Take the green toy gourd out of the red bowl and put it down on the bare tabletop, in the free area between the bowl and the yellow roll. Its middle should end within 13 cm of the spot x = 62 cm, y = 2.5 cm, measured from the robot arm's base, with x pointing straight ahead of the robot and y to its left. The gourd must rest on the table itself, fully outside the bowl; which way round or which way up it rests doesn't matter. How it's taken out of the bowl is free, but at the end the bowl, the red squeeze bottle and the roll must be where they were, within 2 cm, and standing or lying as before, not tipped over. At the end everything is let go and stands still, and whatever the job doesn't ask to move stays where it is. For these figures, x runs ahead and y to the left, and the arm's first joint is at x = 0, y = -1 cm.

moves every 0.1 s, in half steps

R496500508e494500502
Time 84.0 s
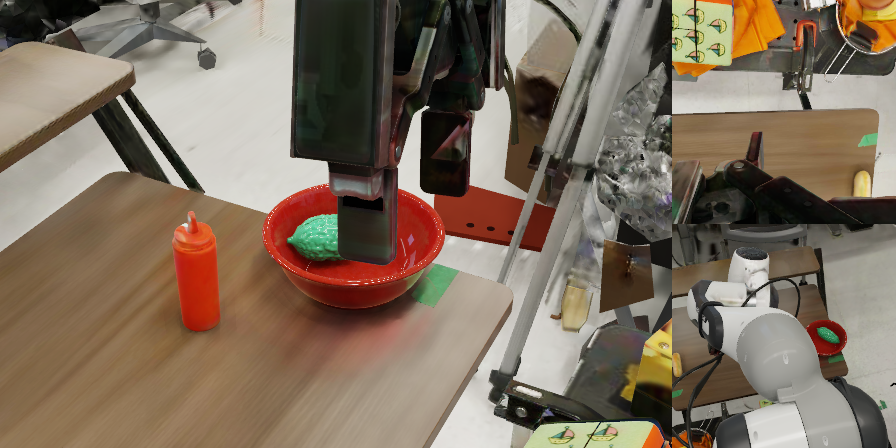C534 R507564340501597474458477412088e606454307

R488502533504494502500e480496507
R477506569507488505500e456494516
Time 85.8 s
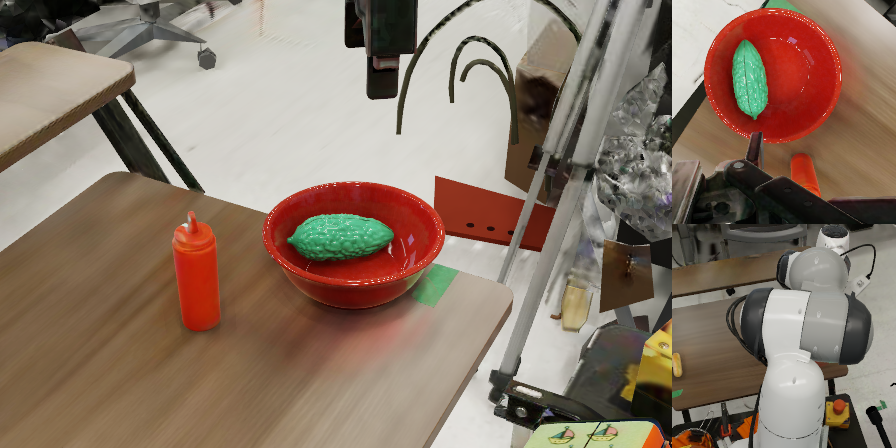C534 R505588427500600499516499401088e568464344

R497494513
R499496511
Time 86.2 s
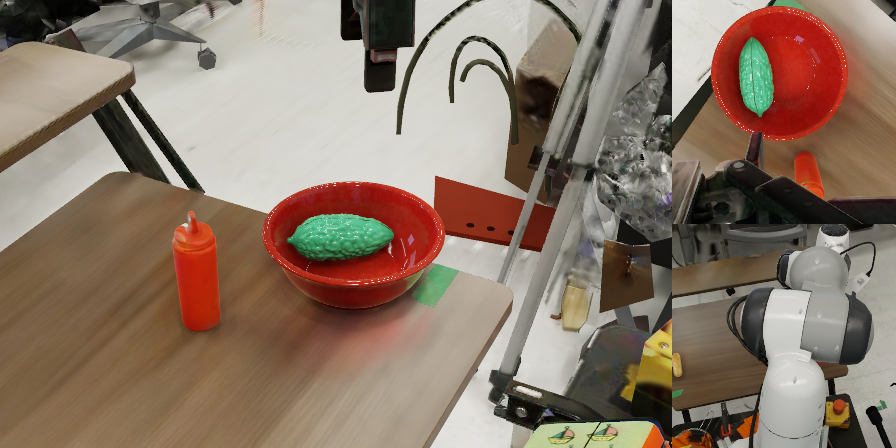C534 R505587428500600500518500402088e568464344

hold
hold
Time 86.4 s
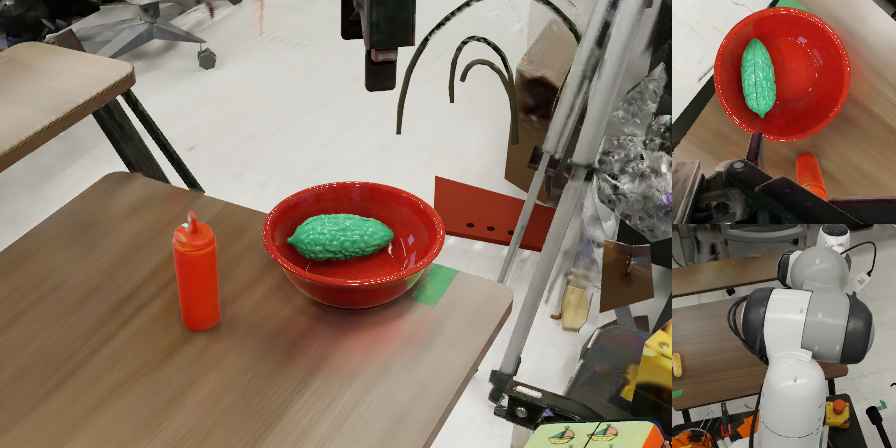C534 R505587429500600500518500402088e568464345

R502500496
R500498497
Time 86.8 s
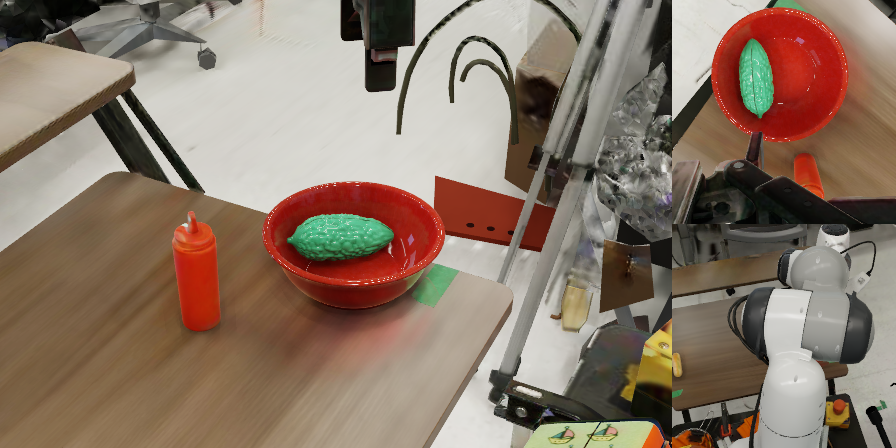C534 R505587428500600500518500402088e568465345

hold
R504506505504502499500e498500501
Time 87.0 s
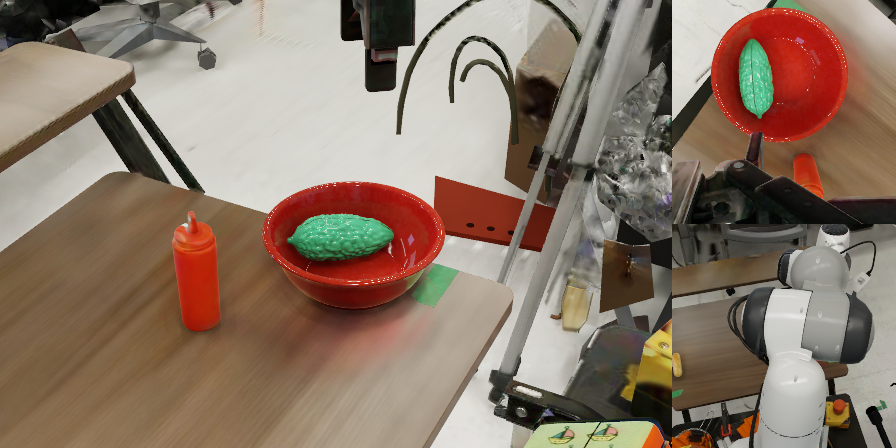C534 R505587429500600500519500402088e568465345

R509524524512504495500e491506508
R514548548523508494500e480516517
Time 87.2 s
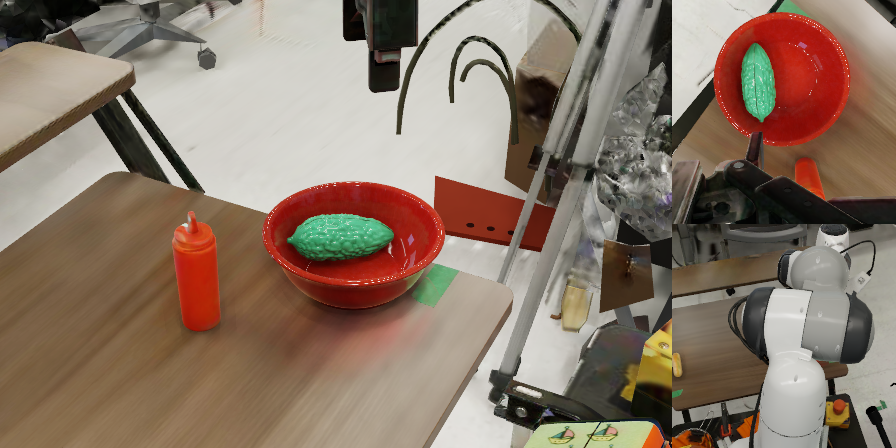C534 R506588430502600502519501402088e568465346

R515574571536510493500e468526527
R509596576546510496500e454538533
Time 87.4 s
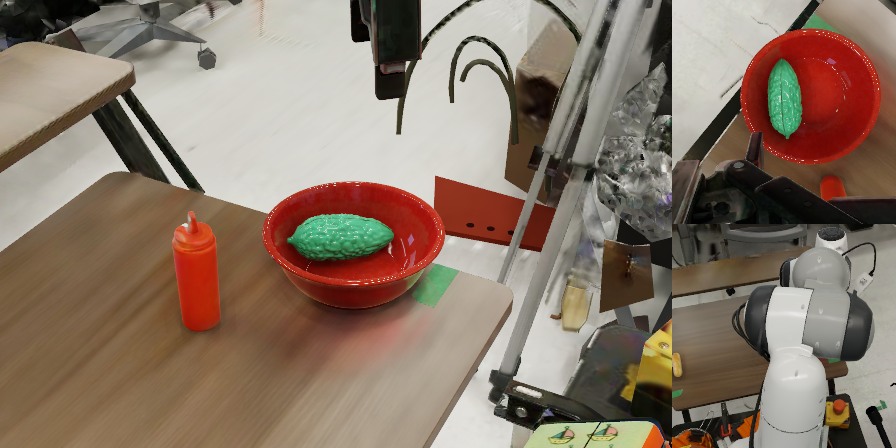C534 R508593436505599511518510402088e566467348

R494610565550506500500e443546535
R476614540546500508500e438550531
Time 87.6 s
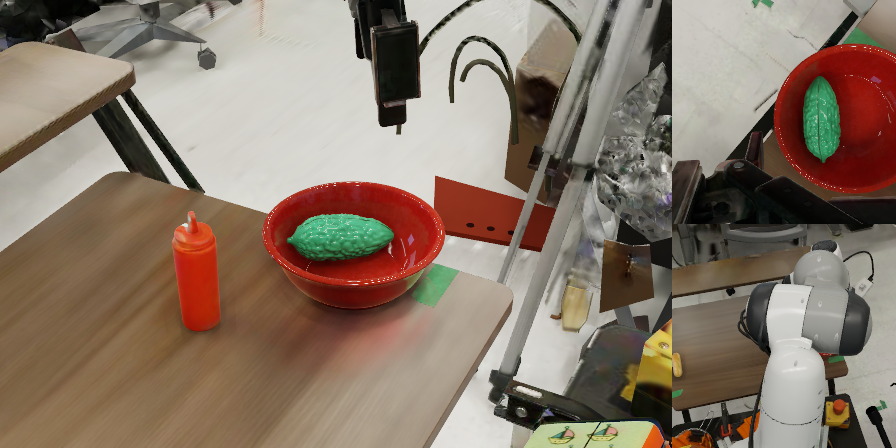C534 R508601442506597524518522404088e562470351

R463612512538492515500e435552525
R456604485529488520500e437550518
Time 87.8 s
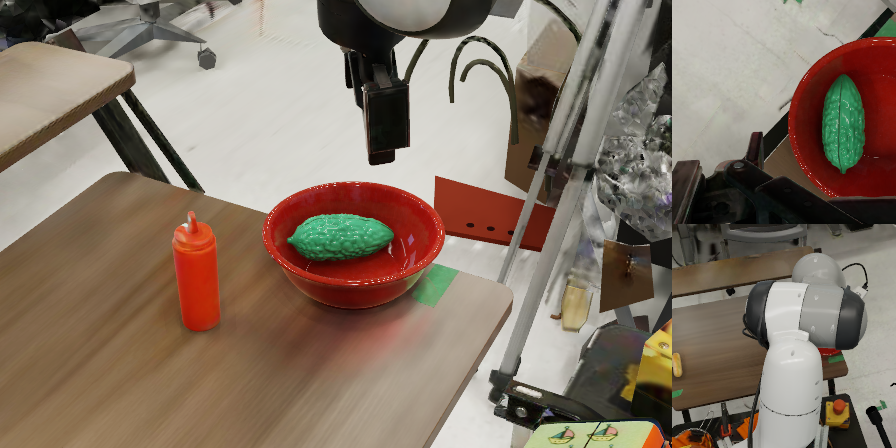C534 R506608444504595532519530407088e559473353

R456590463519486523500e445544512
R462570451511488522500e454536504
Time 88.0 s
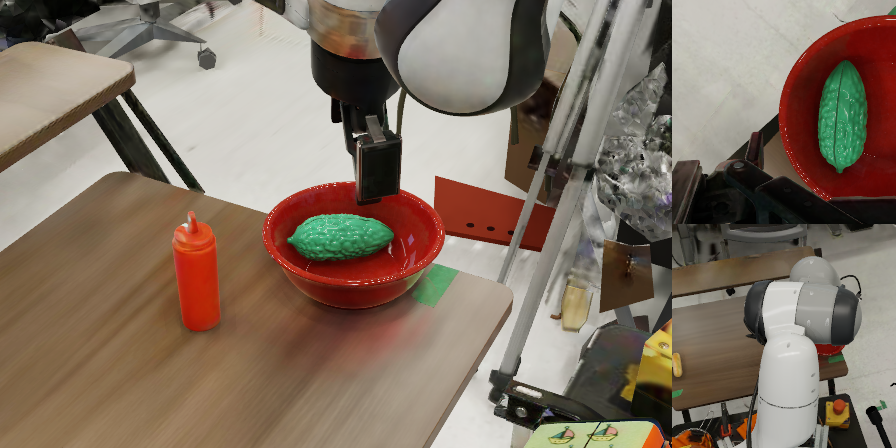C534 R503618442498593538523537410088e554478355

R471544456505492519500e467522498
R483518470503496513500e481510493
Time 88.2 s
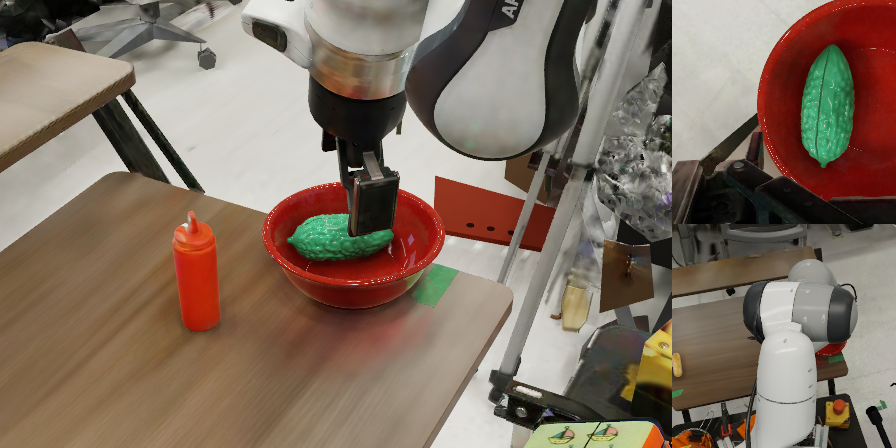C534 R501622439494592539525539411088e551481356

R489500481502500509500
R491492486502502509500
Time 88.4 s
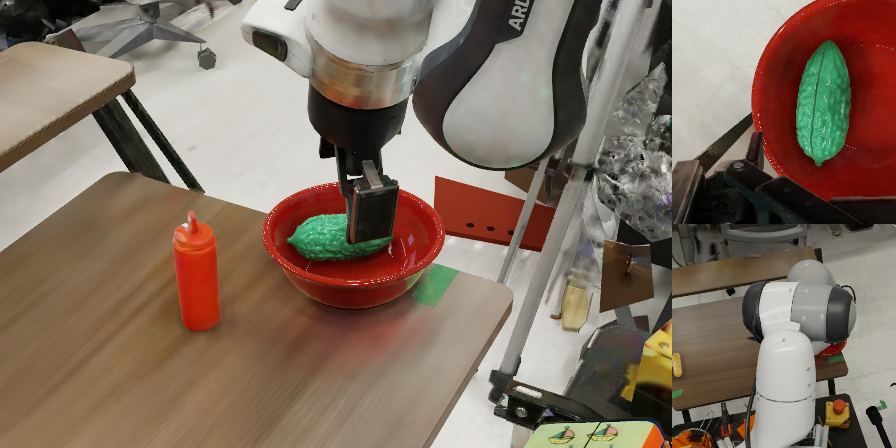C534 R501623439493592539525539411088e551481356

R493490488502502509500
R494490487501502507500
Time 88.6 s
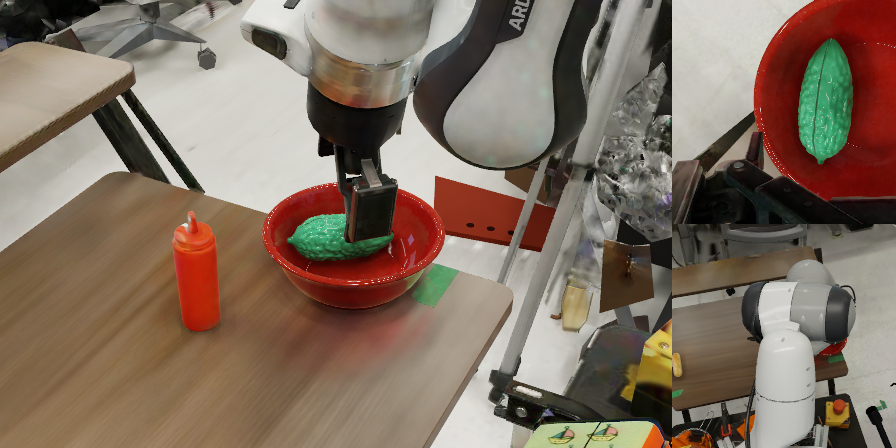C534 R500622439492592539525540412088e550481356

R496492485501502507500
R498494486499502506500
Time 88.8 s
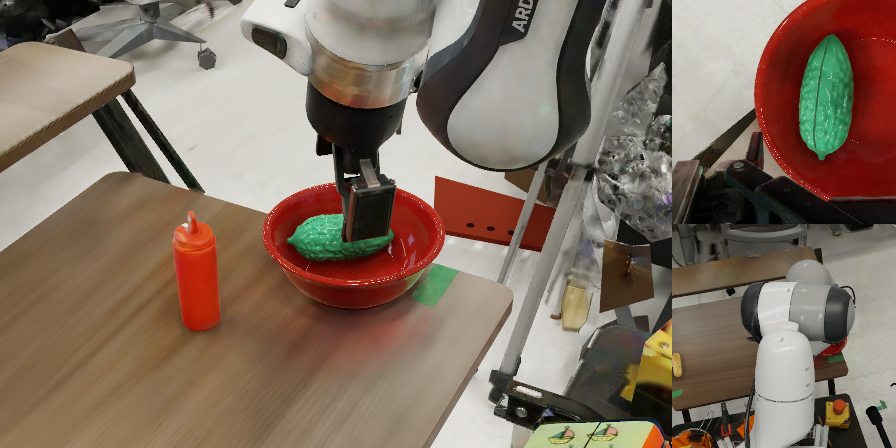C534 R500622439491591539524540412088e550481356

R500494487
R501494492
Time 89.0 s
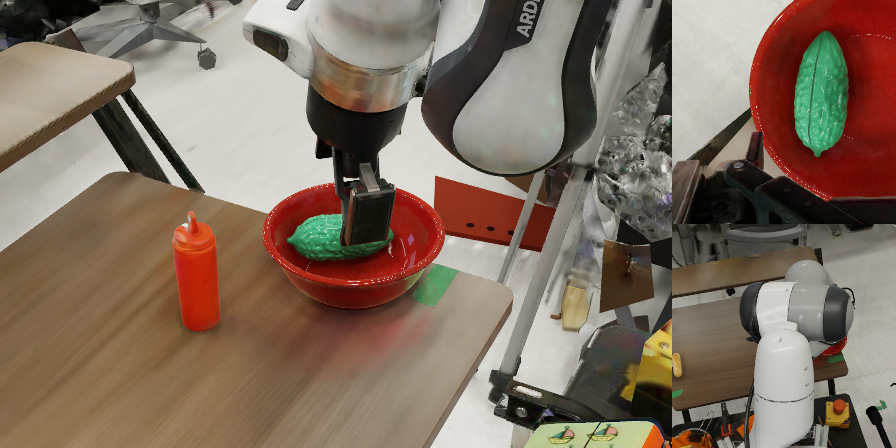C534 R500622437490591539523540411088e550481355

R502494496
R502492499
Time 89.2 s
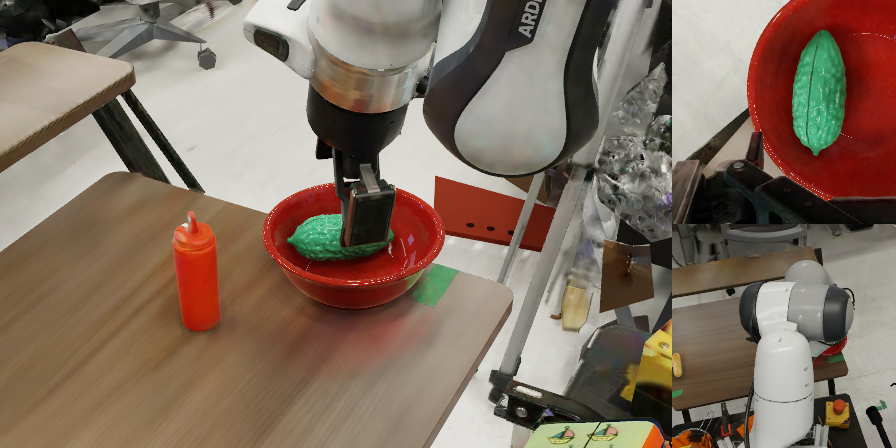C534 R500622437490591539523540411088e550481355

R503494500
R501496502
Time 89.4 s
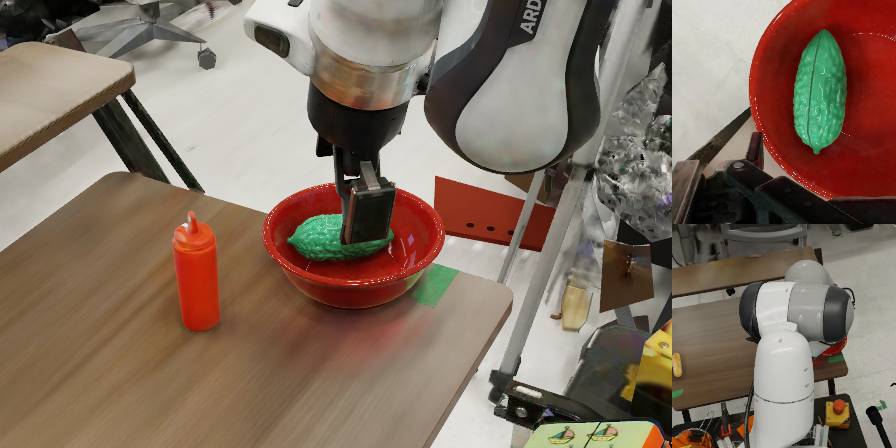C534 R500622437490591539523541411088e550481355

hold
hold
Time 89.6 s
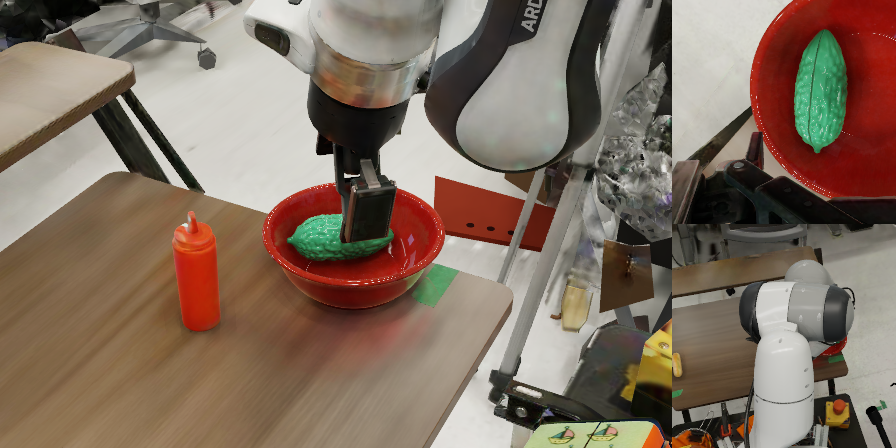C534 R500621437490591539522541411088e550480355

hold
R503524513500500500474
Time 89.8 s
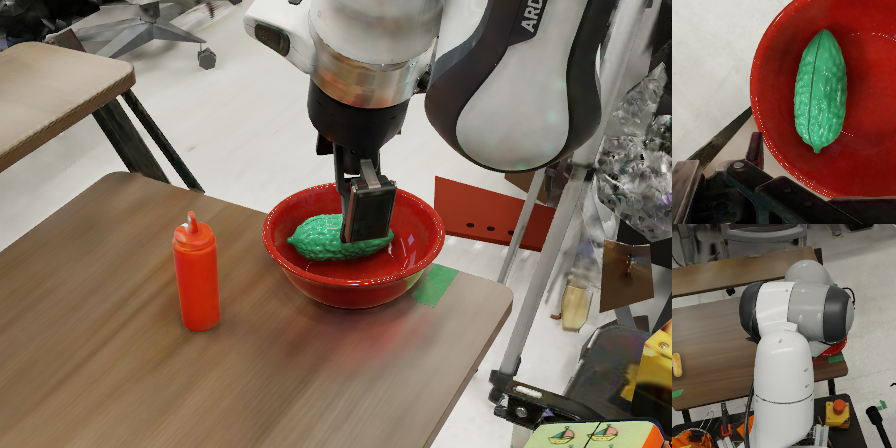C534 R500621437490591539522541411086e550480355

R502542522500500500474
R502548524500500500477
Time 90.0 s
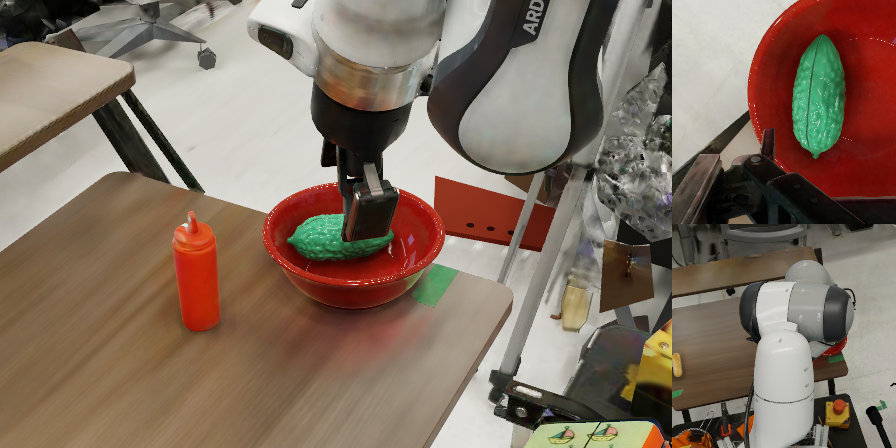C534 R501622437490591539522540411074e550481355

R496556529500500500483
R488556533501500502493
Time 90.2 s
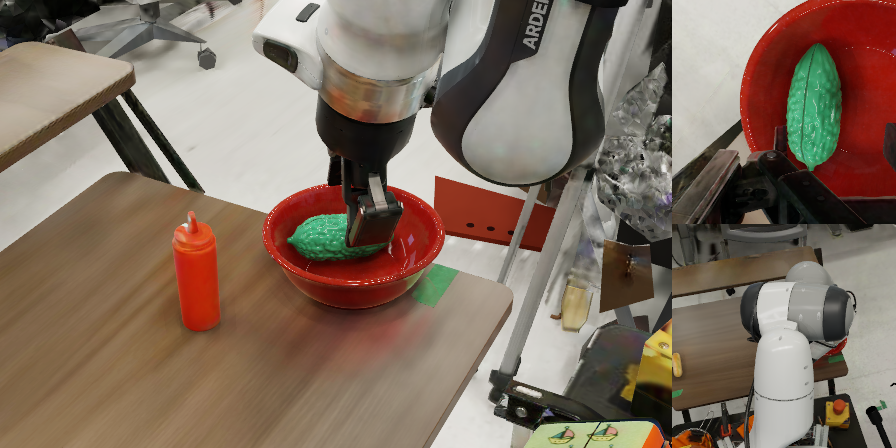C534 R502625438491592539523540411061e549482356

R485552536
R484542531
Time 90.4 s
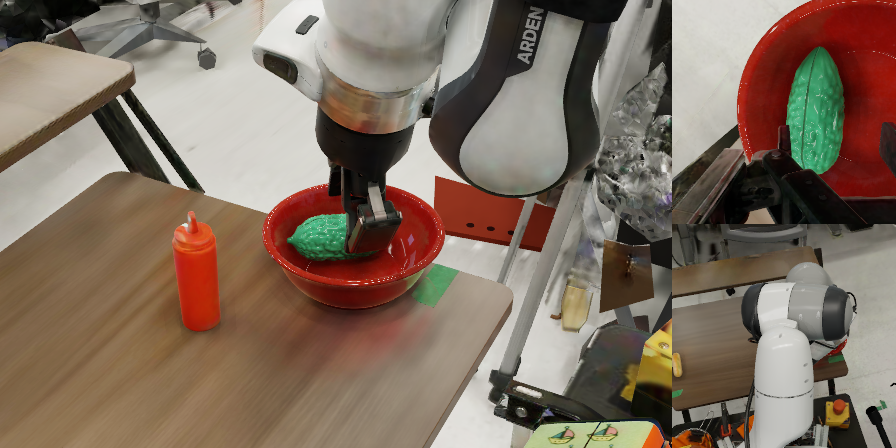C534 R502628439492592539523540411057e548485358

R483538530
R485534528
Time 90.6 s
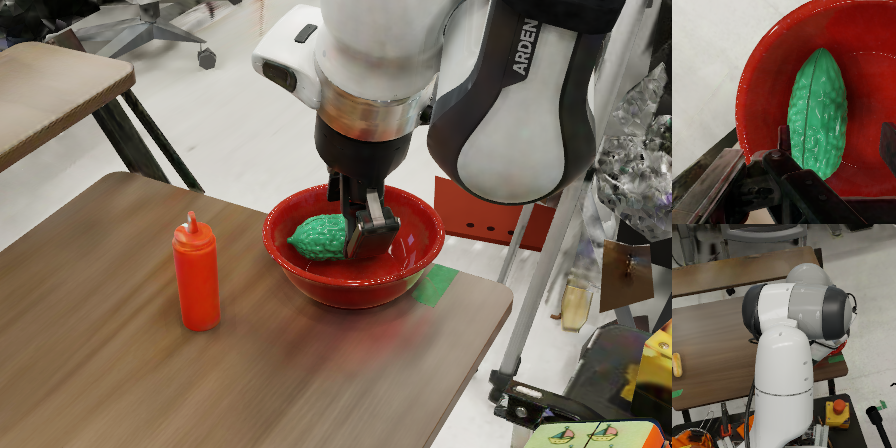C534 R502630440492592539523540411057e547487358

R485534528
R485532526
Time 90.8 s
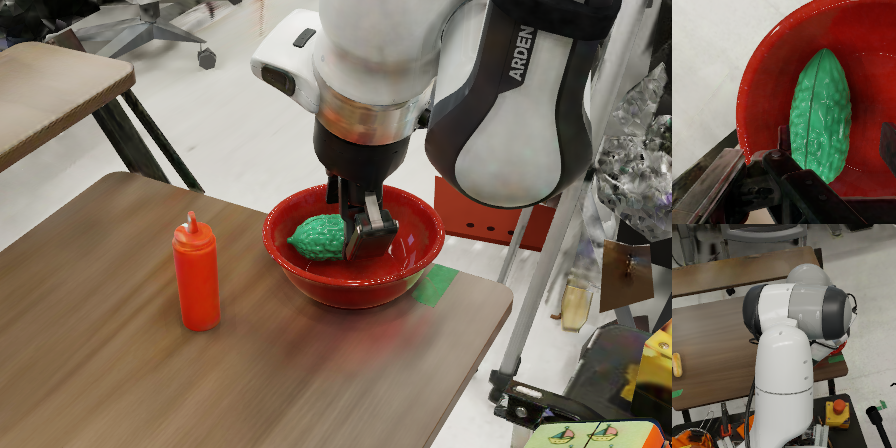C534 R501631440492592539523540411057e546488359

R485534526
R486534524
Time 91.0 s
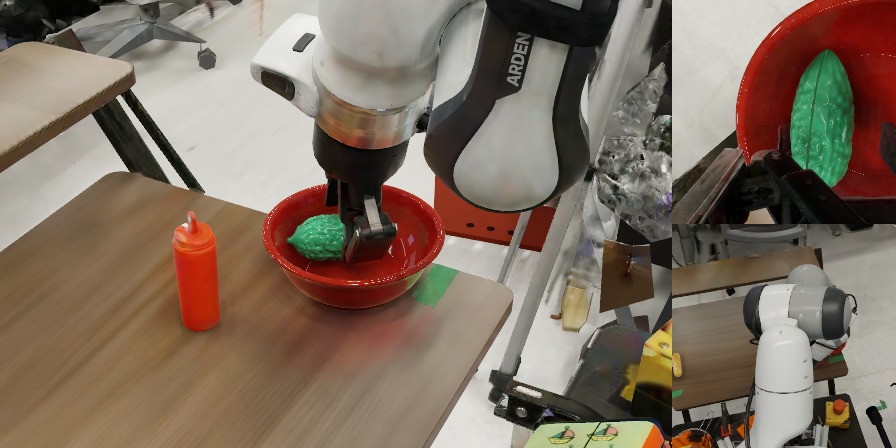C534 R501632441492592539524540411057e546489360

R485532523
R487528522
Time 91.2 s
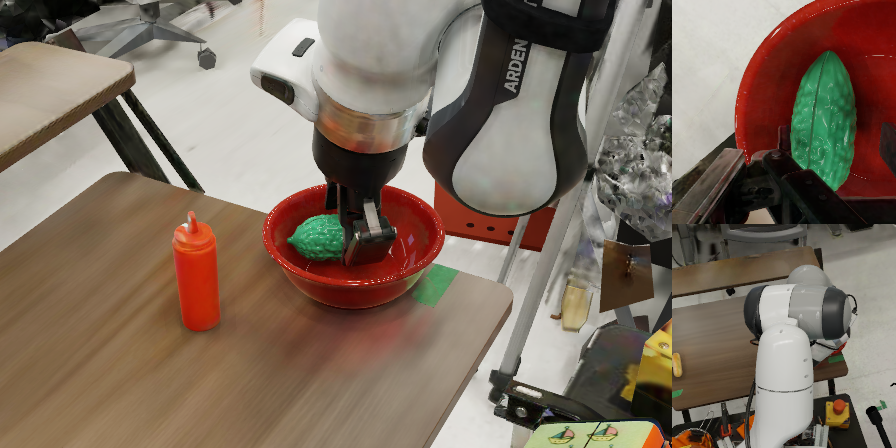C534 R501633442492592539524540411057e545490360

R487522519
R487518519
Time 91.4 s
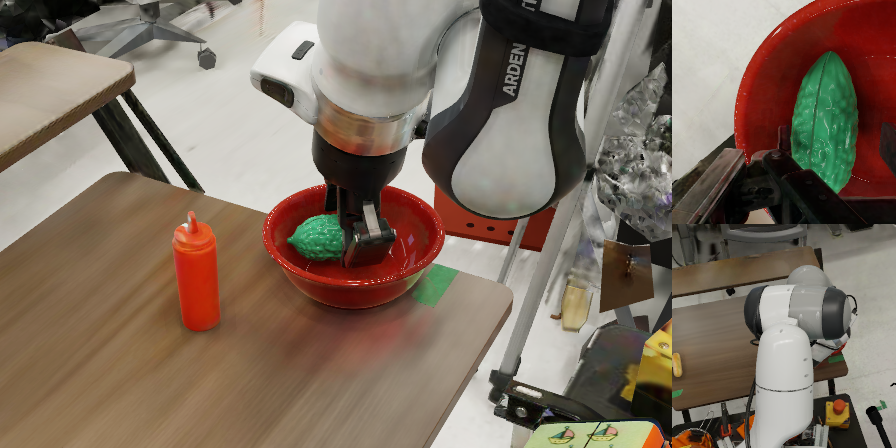C534 R501634442492592539524540411057e545491361

R487518516
R487516516
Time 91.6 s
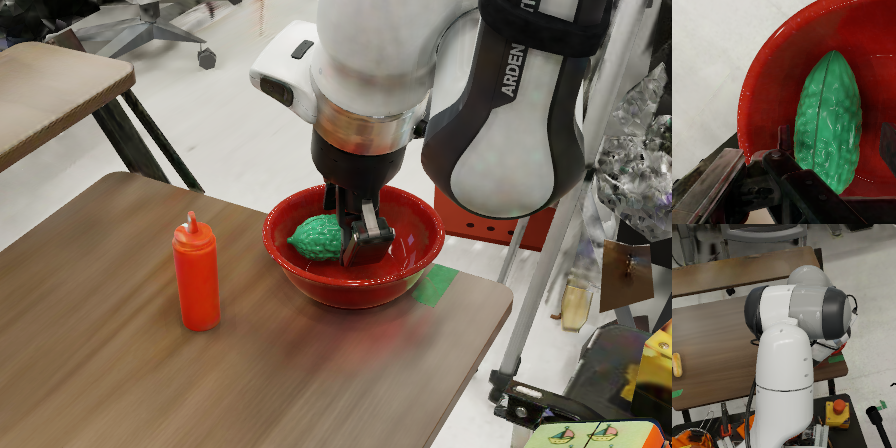C534 R501634443491591539523540412057e545491361

R489518512
R491514508
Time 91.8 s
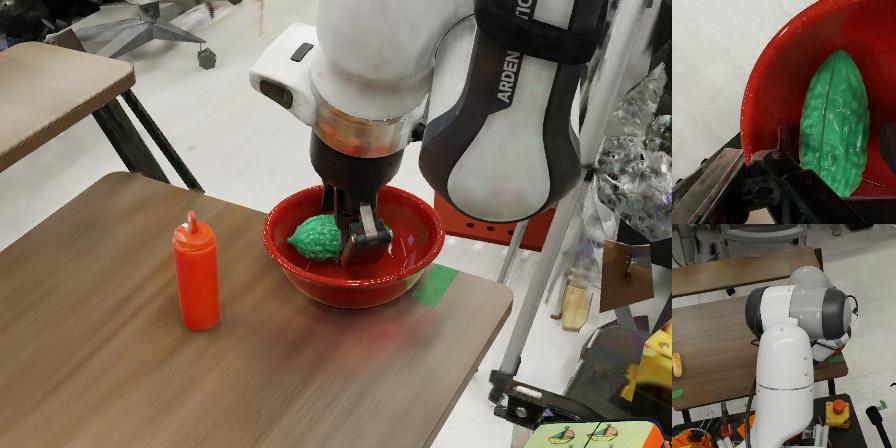C534 R500635444491591540523541412057e544493362

R493510504
R496502501
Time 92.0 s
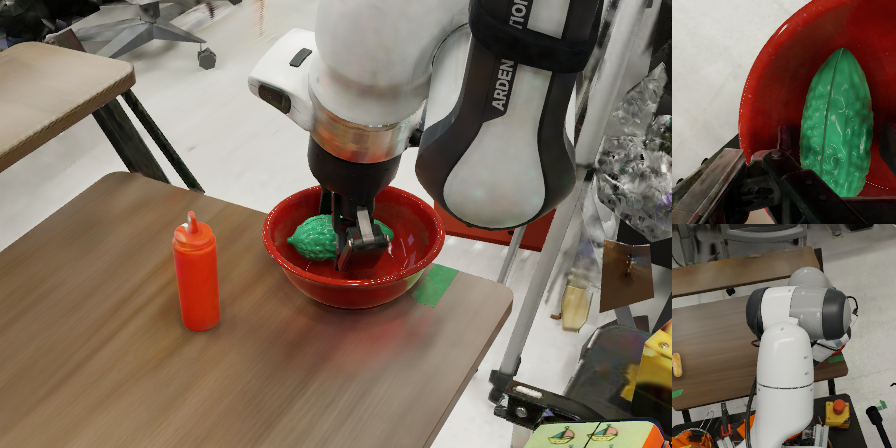C534 R500636444490591540522541411057e544494362

hold
R502496499500498500460
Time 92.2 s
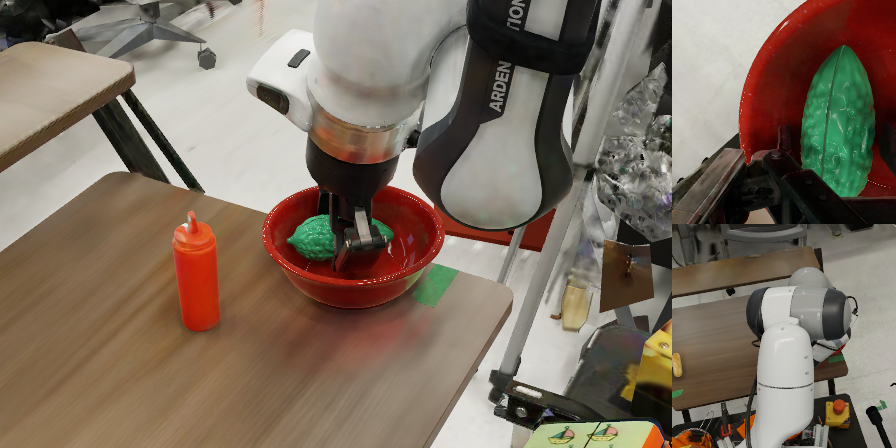C534 R499637444490591540522541411056e544494362

R503496497500498500460
R503496497499498498460
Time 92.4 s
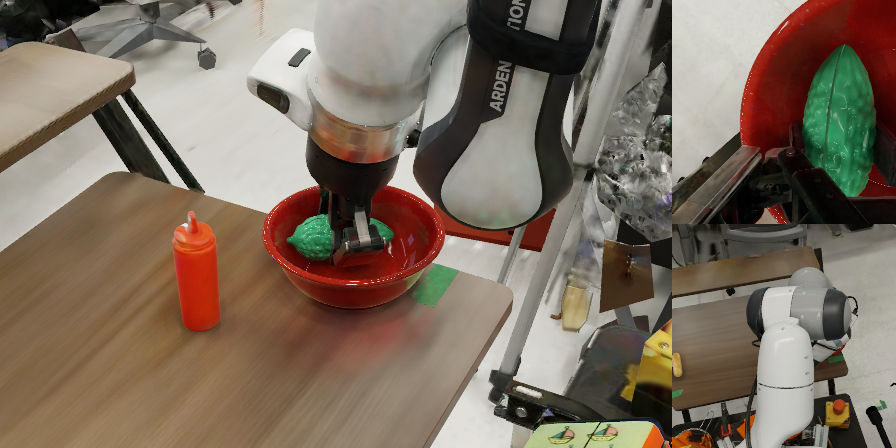C534 R499636444490591540522541411042e544494362

R503496497499498498460
R505496496499498498461
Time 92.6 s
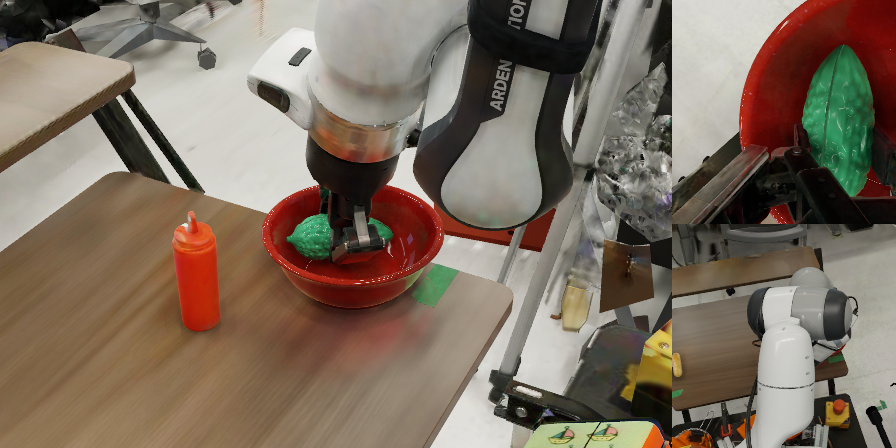C534 R499636444489591539521541411038e544494363

R505496496500498497461
R505496496500498497461
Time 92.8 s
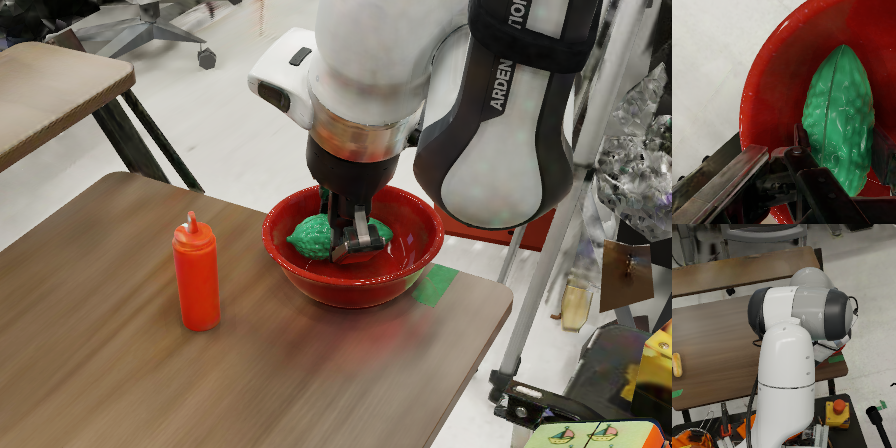C534 R499636444489591539522541411038e544494363

R505496496
R505496496
